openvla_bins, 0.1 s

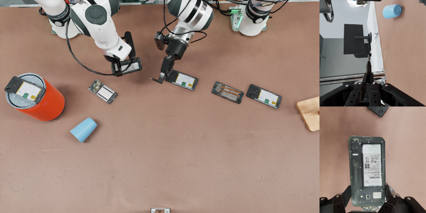R -191 -179 1011, 3 33 94, 25 91 -32, 71. L 4 -110 899, -44 89 -7, 13 13 98, 10. Camera 1047, -2 -33 -94

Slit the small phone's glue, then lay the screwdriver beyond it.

132 130 139 129 136 150 128 136 137 125 128 127 124 0
